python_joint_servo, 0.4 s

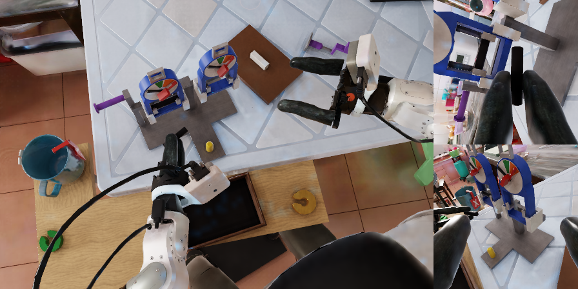R joints 31 -84 -17 -29 90 -10 25, 258 -166 214, 75 65 -15, 61 -76 -24, 74. L joints -43 59 -57 -47 8 53 0, 299 22 137, 79 -52 -32, -46 -17 -87, 9. Camera 141 43 680, 21 -13 -97, -54 -84 0
right.servo_j([0.543, -1.474, -0.305, -0.510, 1.569, -0.175, 0.433])
right.gripper.move(0.074)
left.servo_j([-0.746, 1.028, -1.000, -0.823, 0.142, 0.930, -0.008])
left.gripper.move(0.009)

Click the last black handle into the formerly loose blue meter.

right.servo_j([0.544, -1.474, -0.305, -0.511, 1.569, -0.175, 0.432])
right.gripper.move(0.075)
left.servo_j([-1.125, 0.623, -1.445, -0.455, 0.554, 0.988, 0.033])
left.gripper.move(0.000)
